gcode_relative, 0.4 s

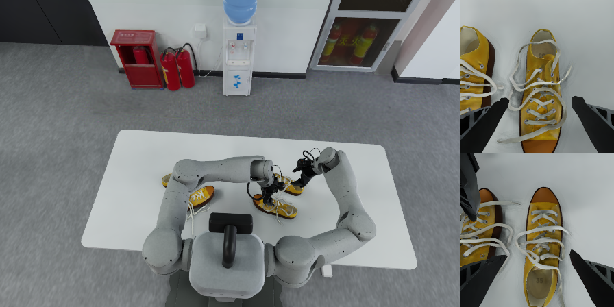R 458 -304 126, 6 48 -88, 96 -28 -8, 82. L 348 -210 114, -12 -38 -92, -97 26 2, 81. Camera -144 -1 1321, 52 2 -86, 6 -100 2

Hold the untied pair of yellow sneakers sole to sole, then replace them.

T1 G91 G1 X0.0 Y0.0 Z0.0 A0.0 B0.0 C0.0 S82.2
T2 G91 G1 X-10.5 Y-7.4 Z-2.7 A1.4 B-1.0 C-1.4 S82.2
